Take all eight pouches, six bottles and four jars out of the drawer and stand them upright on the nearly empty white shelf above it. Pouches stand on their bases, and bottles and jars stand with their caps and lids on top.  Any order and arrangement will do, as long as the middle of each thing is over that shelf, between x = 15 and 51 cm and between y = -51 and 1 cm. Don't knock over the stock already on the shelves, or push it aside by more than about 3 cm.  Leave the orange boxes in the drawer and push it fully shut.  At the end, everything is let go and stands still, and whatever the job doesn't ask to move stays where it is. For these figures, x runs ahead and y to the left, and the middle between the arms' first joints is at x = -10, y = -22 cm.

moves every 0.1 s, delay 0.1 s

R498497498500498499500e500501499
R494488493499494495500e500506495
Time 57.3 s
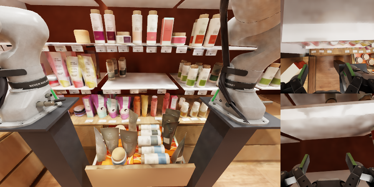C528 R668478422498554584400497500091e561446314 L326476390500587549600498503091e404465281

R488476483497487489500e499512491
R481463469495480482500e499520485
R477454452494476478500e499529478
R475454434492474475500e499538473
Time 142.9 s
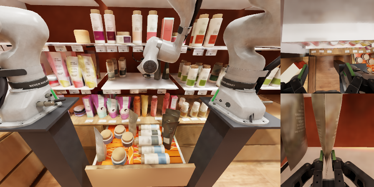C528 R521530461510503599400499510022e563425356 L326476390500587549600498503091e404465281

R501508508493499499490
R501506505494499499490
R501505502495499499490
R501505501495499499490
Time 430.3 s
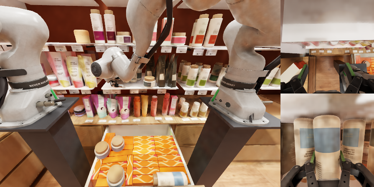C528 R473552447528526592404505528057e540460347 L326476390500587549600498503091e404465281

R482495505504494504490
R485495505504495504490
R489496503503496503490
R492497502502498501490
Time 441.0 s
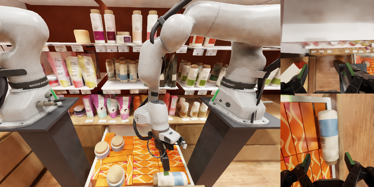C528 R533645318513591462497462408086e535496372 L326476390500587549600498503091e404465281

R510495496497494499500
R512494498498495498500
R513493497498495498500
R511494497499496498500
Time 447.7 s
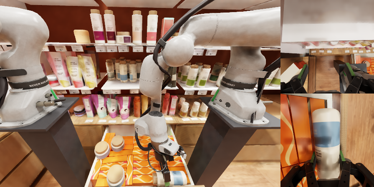C528 R535657311517590460501460409057e537510365 L326476390500587549600498503091e404465281

R502503496500500501460
R501502496
R501502496
R501502496
R501502496
R501502496
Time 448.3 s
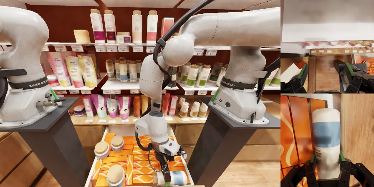C528 R535657311517590461500460408057e537510365 L326476390500587549600498503091e404465281

R501487496
R501472496
R493456503503503503490
R484442513506506506490
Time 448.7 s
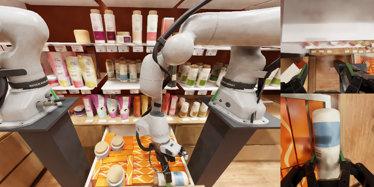C528 R536655310516591461500461408057e536505366 L326476390500587549600498503091e404465281

R473434523510511509490
R467432533513515511490
R466435540516517512490
R467439541517517512490
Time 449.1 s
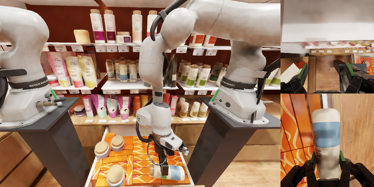C528 R527640317502596471492471405057e535486370 L326476390500587549600498503091e404465281

R467443540517518512490
R466446537517518512490e516425495
R465447537517518513490e519430490
R464448537518518513490
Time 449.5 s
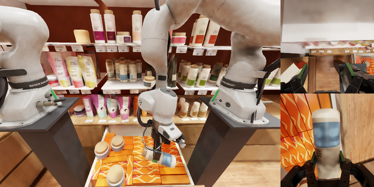C528 R518627328487598488478486404057e538466370 L326476390500587549600498503091e404465281

R463447537518518513490
R461446536518518514490
R458445536518518515490
R457445535517518515490
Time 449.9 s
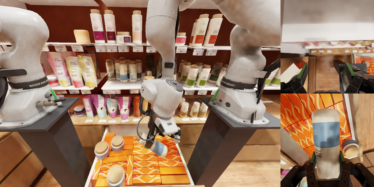C528 R509615339475596510463500407057e543451365 L326476390500587549600498503091e404465281

R457445535517518515490
R457445536516518515490
R457445536517518515490
R457445535516518515490
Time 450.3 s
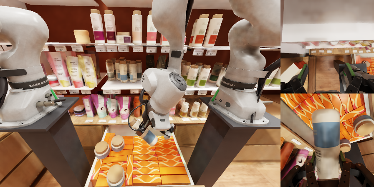C528 R499603349466588532446510417057e549441358 L326476390500587549600498503091e404465281

R457446535516517515490
R456446534516517514490
R456446534516517514490
R455446533516517514490
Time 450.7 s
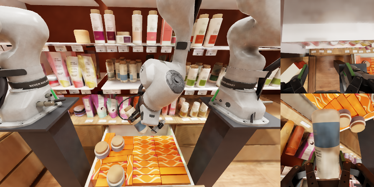C528 R490590361463576554430515430057e553435354 L326476390500587549600498503091e404465281

R452447531516516514490
R450448530516516514490
R449449530516516514490
R449450530516517514490
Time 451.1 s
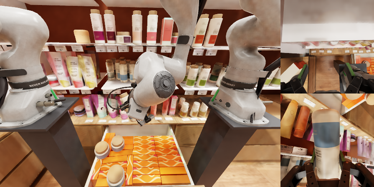C528 R481576371464559572418516446057e555433351 L326476390500587549600498503091e404465281

R450451530516517514490
R450454530515518514490
R450458529515518514490
R449462529515518514490
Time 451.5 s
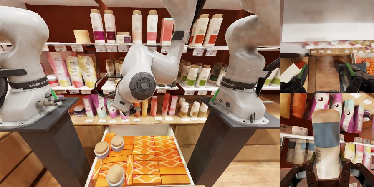C528 R471560382470541586408512462057e554435349 L326476390500587549600498503091e404465281

R449464532516518514490
R449465534516519514490
R454472536513516512490
R458479538510514510490
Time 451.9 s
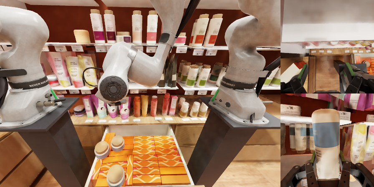C528 R461547393481523596402505479057e550441348 L326476390500587549600498503091e404465281

R466487532507510508490
R472493535504507505490
R477497539502505503490
R479499545501503502490
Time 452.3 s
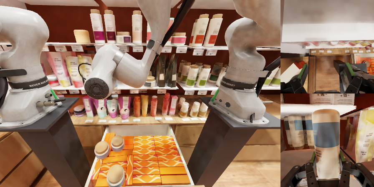C528 R456544403487516598401501487057e546446349 L326476390500587549600498503091e404465281

R477499549
R474499551
R472499551
R471499551
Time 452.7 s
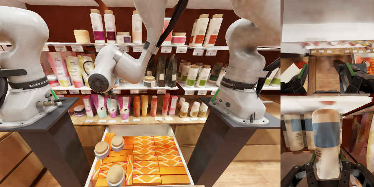C528 R456545418490516598400501490057e545447354 L326476390500587549600498503091e404465281

R470499550
R470498550
R471498535
R471498533e491517507
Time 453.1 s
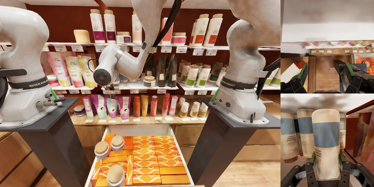C528 R455545432491516598400499491057e544448359 L326476390500587549600498503091e404465281

R471498530501497499490
R471497529501497499490
R472496528502497499490
R472496525502496499490
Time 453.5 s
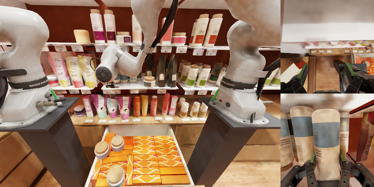C528 R454545439491517598400499491057e544449362 L326476390500587549600498503091e404465281

R473500520501496499490
R474502516501496499490
R475504513501497499490
R476504513502497499490
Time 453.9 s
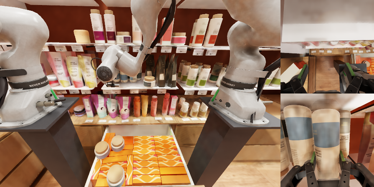C528 R453547443491517598400499491057e543451363 L326476390500587549600498503091e404465281

R476505514502497499490
R477505515502497500490
R478503514501497500490
R478501513501497500490
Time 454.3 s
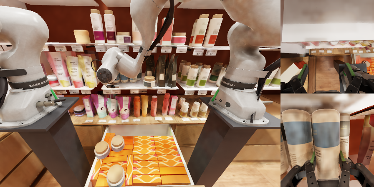C528 R452549444491517598400500490057e542453364 L326476390500587549600498503091e404465281

R479498511
R480497510
R480497509502498500490
R480497509502498500490
